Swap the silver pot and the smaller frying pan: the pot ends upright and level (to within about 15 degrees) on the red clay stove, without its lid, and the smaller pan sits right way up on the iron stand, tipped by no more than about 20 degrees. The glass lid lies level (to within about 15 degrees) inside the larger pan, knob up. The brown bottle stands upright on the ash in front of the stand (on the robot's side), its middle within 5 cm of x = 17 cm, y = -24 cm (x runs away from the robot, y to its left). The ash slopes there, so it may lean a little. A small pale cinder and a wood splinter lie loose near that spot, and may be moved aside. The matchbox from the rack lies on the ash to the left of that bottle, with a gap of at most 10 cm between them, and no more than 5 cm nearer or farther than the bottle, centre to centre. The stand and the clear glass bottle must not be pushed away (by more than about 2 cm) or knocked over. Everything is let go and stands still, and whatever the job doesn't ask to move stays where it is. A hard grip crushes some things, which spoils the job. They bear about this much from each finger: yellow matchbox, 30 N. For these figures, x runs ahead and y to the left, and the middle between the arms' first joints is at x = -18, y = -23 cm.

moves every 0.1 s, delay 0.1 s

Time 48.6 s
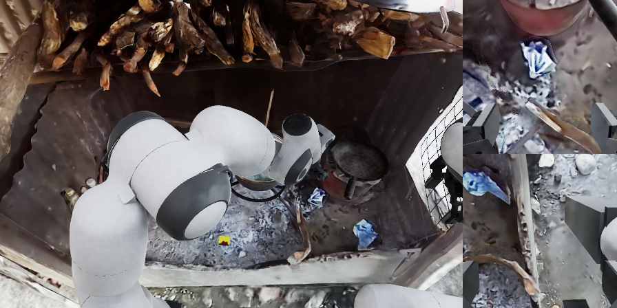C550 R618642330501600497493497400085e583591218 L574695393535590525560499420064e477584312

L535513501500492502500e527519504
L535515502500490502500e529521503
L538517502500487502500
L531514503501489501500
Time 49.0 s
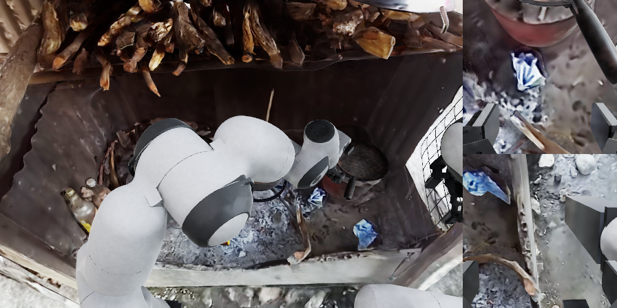C550 R618642330501600497493497400085e583591218 L585698392533590527567499425064e486590312

L534516502501488501500
L535518502501485501500
L536518503502484501500
L529514504502487501500
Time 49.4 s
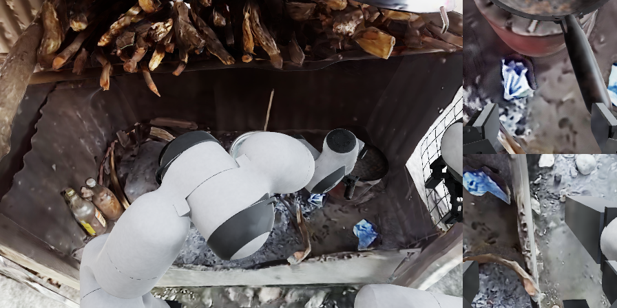C550 R618642330501600497493497400085e583591218 L596703391529590532576498435064e495597310

L526513504502489501500
L521512506502490501500
L517510508502490502500
L514508508501491502500
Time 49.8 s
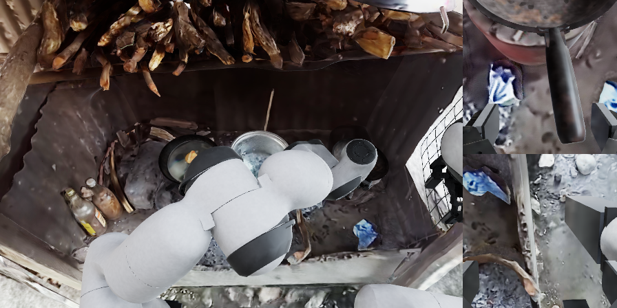C550 R618642330501600497493497400085e583591218 L605707391527590535582498442064e502604308

L511507507501492502500
L509505506501493501500
L506505506501493501500
L505505506501494501500
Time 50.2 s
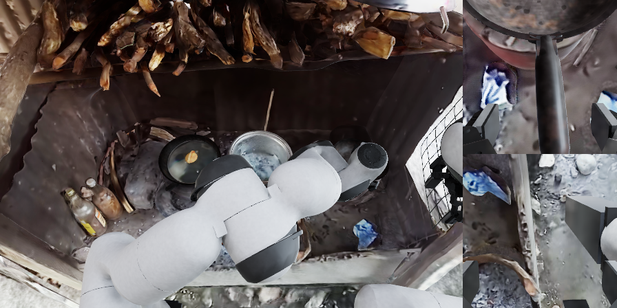C550 R618642330501600497493497400085e583591218 L609709391525590537585498447064e506608307

L504505505501494501500
L504504505501494501500
L502503505501495502500
L499502505501496502500
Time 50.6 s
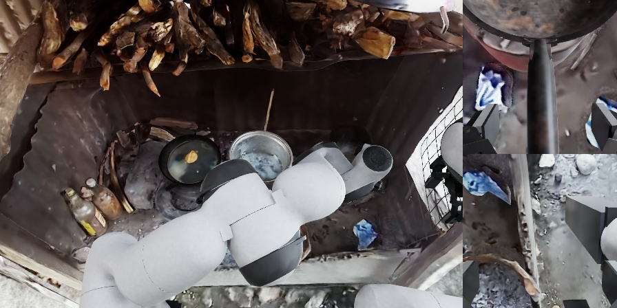C550 R618642330501600497493497400085e583591218 L612710391524589538586498450064e507611306

L497501506501496502500
L495501506501497501500
L494500506501497501500
L494500505501497501500
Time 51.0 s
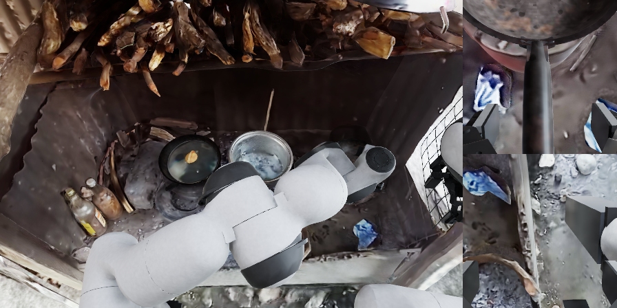C550 R618642330501600497493497400085e583591218 L612710391524589538587498451064e508612306

L495500504
L496501502
L498501501
hold
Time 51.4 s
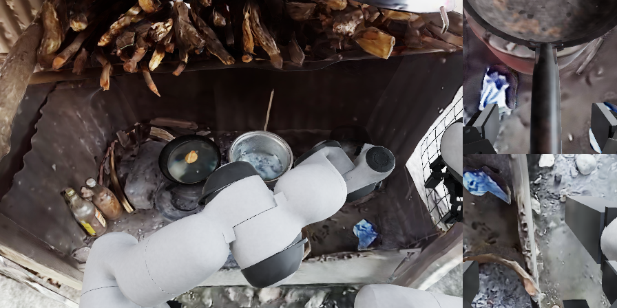C550 R618642330501600497493497400085e583591218 L611710392522589540588499452064e508612306

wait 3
L502508502
L503515504500501500500
L505525508500502500500
L508531511500503500500
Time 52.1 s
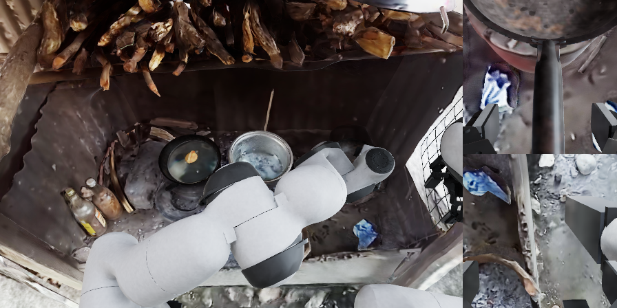C550 R618642330501600497493497400085e583591218 L610713392521589540588501452064e509614307

L511534515500503499500
L514534516499503498500
L516532517499503497500
L517530517499503496500
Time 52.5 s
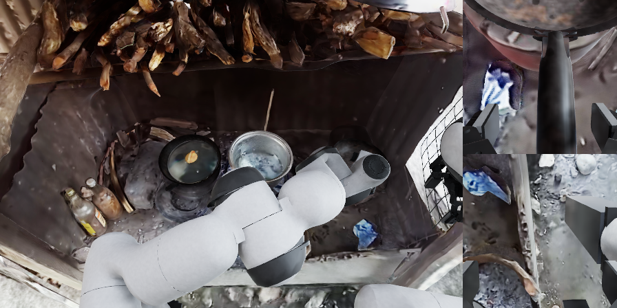C550 R618642330501600497493497400085e583591218 L611723395519590540588503452064e511621310

L517525515499503496500
L516521514499503496500
L515515511499503496500
L513511509499503496500
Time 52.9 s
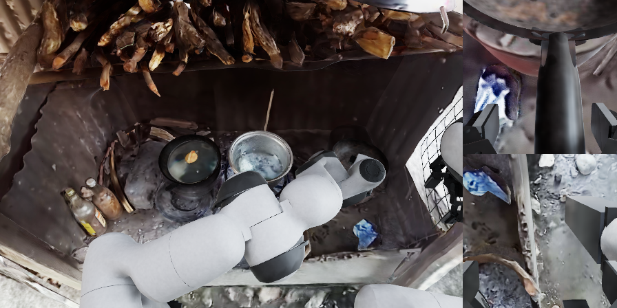C550 R618642330501600497493497400085e583591218 L613731399519589540588503452064e513629313

L511506506498503496500
L510502504498502496500
L508500503498502496460
L507499502498502497460
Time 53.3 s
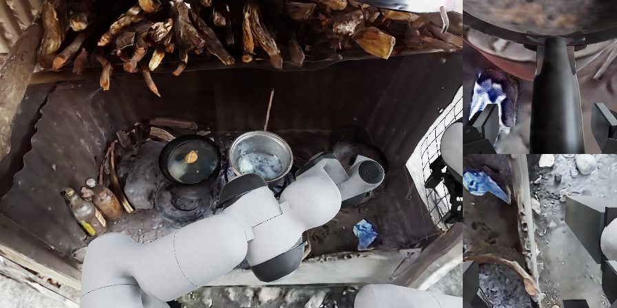C550 R618642330501600497493497400085e583591218 L614733400519589541587503451064e514632314

L506499502498502497460
L506499502498502497460
L505500502498502497465
L503501502498502498477
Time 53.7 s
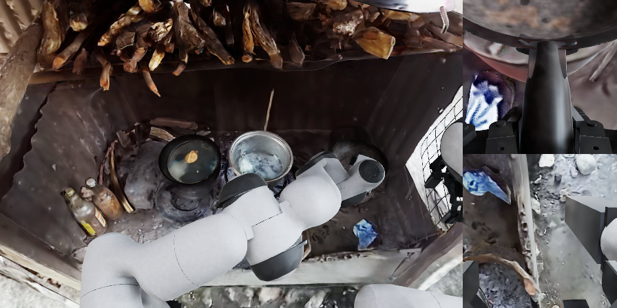C550 R618642330501600497493497400085e583591218 L615732400521589540587501451010e513632315

L502501501499501499490
L502500499500501499494
L503498499
L502498498
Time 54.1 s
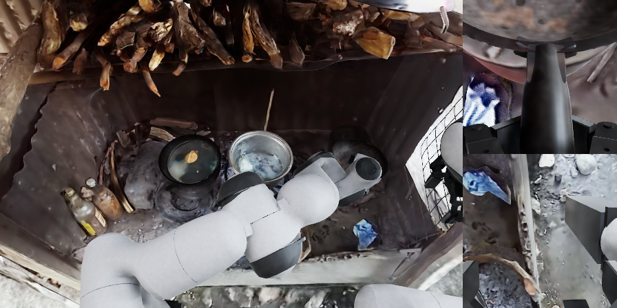C550 R618642330501600497493497400085e583591218 L616733401523589539586500450000e513633316

L501498498
L501499498
L501499498
L501499498
L501499498
L500493498
L499487498
L497479498
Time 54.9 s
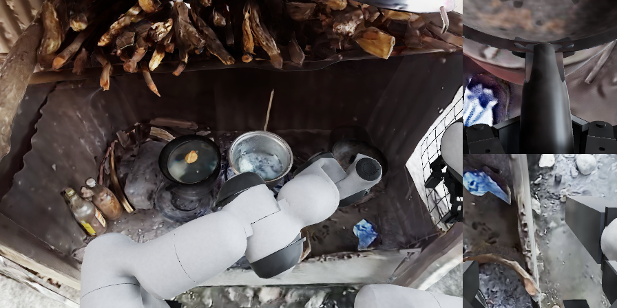C550 R618642330501600497493497400085e583591218 L616733400523589539586499449000e513633316

L496471498
L494463498
L491458499
L488464500
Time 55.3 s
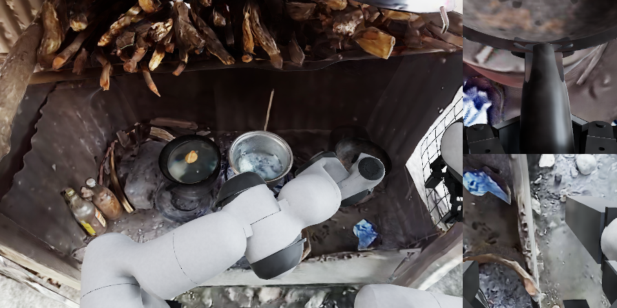C550 R618642330501600497493497400085e583591218 L619728399525589539586498448000e513631315

L485473501499498502500
L484482501499498503500
L484488501499498503500
L485490501500498503500
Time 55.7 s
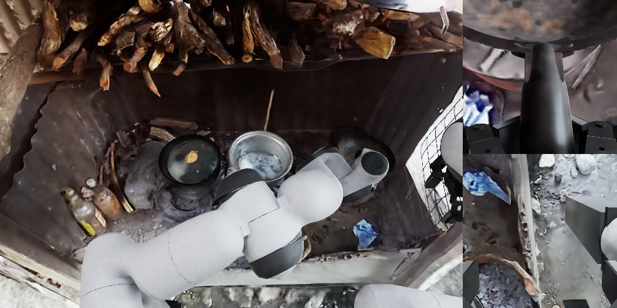C550 R618642330501600497493497400085e583591218 L618724399525589539586498449000e512627314

L486489501
L488488501
L491490500
L495494499
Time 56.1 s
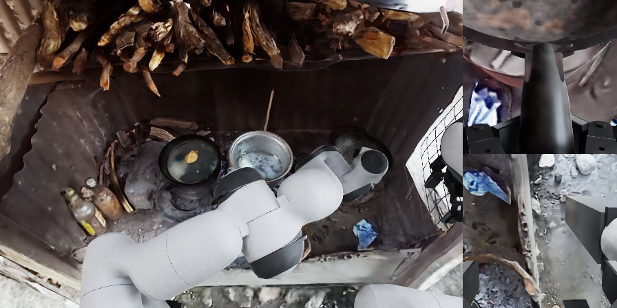C550 R618642330501600497493497400085e583591218 L615721400523589539586500450000e512625314

L498499499
L500503500
L501504501
L502503502
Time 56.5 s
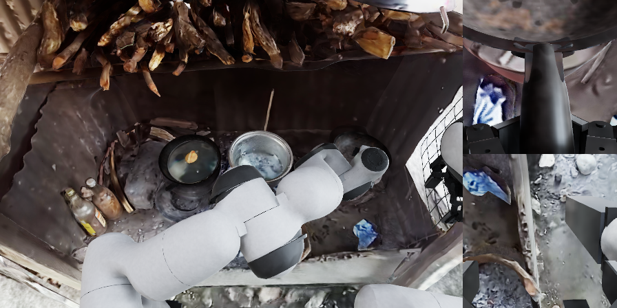C550 R618642330501600497493497400085e583591218 L614721399522590538587500450000e511623313

L503502503
L503501503
L503501503
L503501503
L503501503
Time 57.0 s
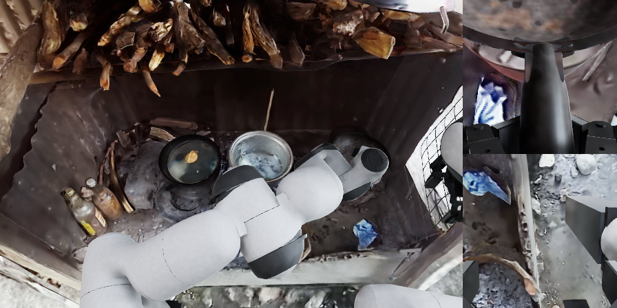C550 R618642330501600497493497400085e583591218 L614721399522590539586501450000e511623313

L498495502500502499500
L492490501500504499500
L482479500500508499500
L471469498499511499500
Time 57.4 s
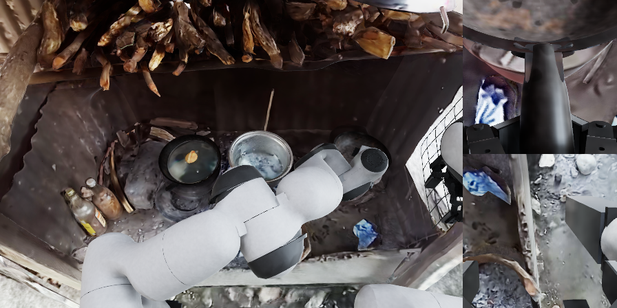C550 R618642330501600497493497400085e583591218 L614720400523589540585501448000e510621313

L471470494498510499500
L466465489497511500500
L464463485497513500500
L462462482497515499500
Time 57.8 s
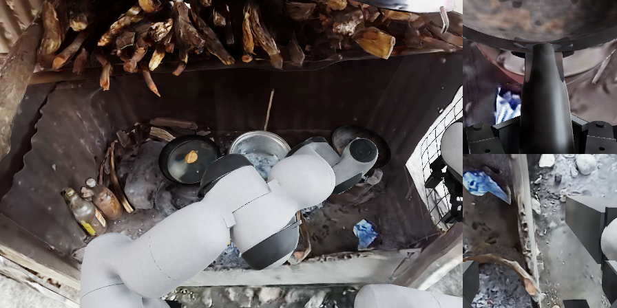C550 R618642330501600497493497400085e583591218 L606712402526589538580502440000e505612314

L469470482498512499500
L466471481498512499500
L464470480498512499500
L461468480498514499500
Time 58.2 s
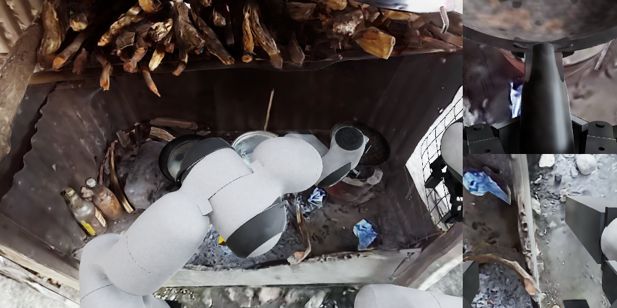C550 R618642330501600497493497400085e583591218 L598704401530589534574502432000e497601315

L467473482498512499500
L464473481498512499500
L461474479499512498500
L457474477499513498500
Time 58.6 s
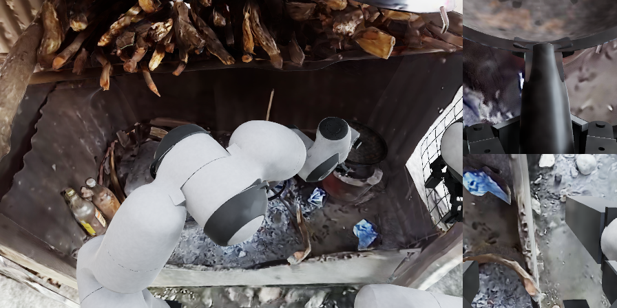C550 R618642330501600497493497400085e583591218 L588697400532590531566502425000e488593315

L465478478498510498500
L462479476498510498500
L460480475498510497500
L456481474498511497500
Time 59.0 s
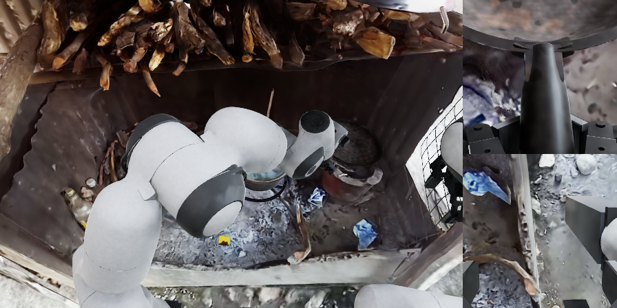C550 R618642330501600497493497400085e583591218 L577693398534590527559502419000e479586315

L464484476499509497500
L461485476499508497500
L460486475500508497500
L456486474500510497500
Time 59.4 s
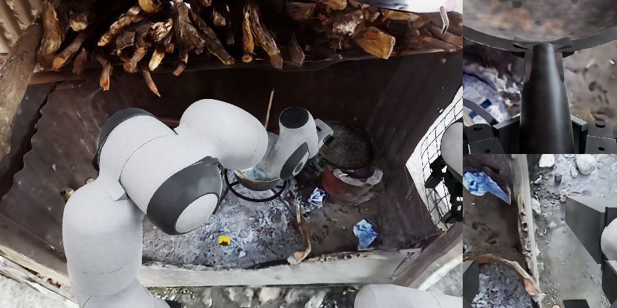C550 R618642330501600497493497400085e583591218 L566691395537590523553500415000e470580312

L464487477500508498500
R497502503500499500475 L461487477500507498500
R494505506500498500475 L459486477500507498500
R492507508501498500476 L455487476500508498500
